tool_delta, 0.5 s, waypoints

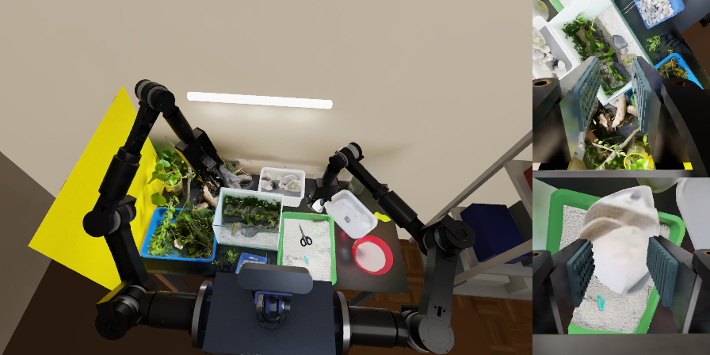R 237 1087 613, -4 100 9, 99 2 15, 37. L -161 796 544, 26 97 -2, -65 16 -75, 25. Camera 1315, 1 82 57, 100 -1 0

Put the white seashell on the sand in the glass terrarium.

R478319449500502523495 L503499503500500501501
